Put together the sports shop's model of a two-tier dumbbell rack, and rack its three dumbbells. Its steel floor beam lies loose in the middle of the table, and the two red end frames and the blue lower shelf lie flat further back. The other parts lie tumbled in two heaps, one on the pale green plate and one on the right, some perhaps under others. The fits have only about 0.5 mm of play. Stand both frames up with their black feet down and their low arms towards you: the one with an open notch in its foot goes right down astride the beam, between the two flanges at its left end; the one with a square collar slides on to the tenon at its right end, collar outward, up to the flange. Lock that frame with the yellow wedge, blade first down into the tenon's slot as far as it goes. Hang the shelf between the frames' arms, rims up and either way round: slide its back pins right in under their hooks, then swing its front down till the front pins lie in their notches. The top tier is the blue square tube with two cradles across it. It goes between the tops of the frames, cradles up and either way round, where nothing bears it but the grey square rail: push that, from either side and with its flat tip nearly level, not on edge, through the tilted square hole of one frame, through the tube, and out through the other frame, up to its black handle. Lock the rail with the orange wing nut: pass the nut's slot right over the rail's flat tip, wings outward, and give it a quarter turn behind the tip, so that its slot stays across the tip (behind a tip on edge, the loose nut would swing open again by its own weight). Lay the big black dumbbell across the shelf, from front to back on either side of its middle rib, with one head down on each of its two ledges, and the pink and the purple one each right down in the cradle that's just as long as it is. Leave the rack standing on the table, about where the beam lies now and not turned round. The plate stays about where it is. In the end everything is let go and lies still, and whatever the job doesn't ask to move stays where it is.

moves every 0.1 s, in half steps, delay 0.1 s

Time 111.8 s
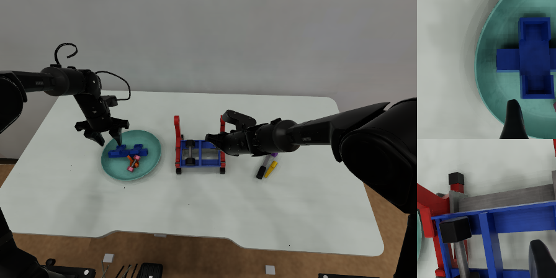C556 R511646343467582547591540494018 L426645349495599491600506506047

R597506511495526478500
R593506507493526480500
R592508501489524479500
R594508497487524481500
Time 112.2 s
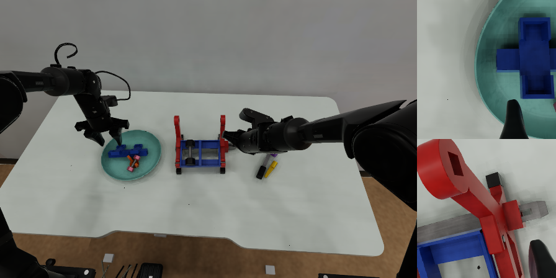C556 R526647344484586549593530479018 L426645349495599491600506506047

R586508493487522481500
R586510491485522483500
R586514489481524483500
R570510492483518485500
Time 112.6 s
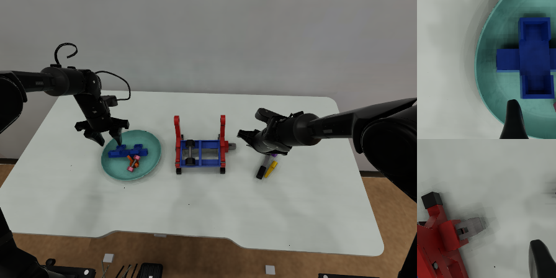C556 R541649343500590543592517464018 L426645349495599491600506506047

R569512486479520487500
R571516480475520487500
R555516481479516491500
R551520475474516495500
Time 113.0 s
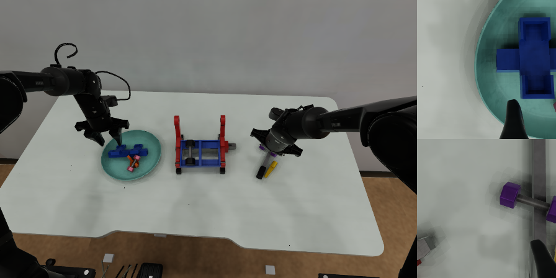C556 R552649340511594532587506452018 L426645349495599491600506506047

R545520476470516498500
R535518480474514499500
R529518476470514504500
R523518475468514510500
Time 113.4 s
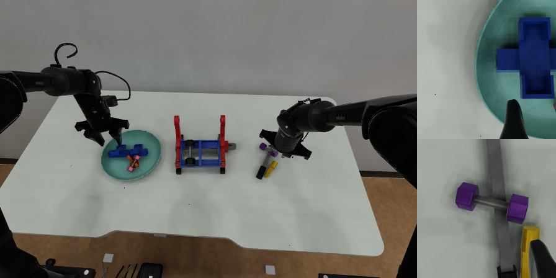C556 R559651337514598517583498444018 L426645349495599491600506506047

R517516481472510510500
R505516484471508516500
R497516490469508522500
R492512496475506521500
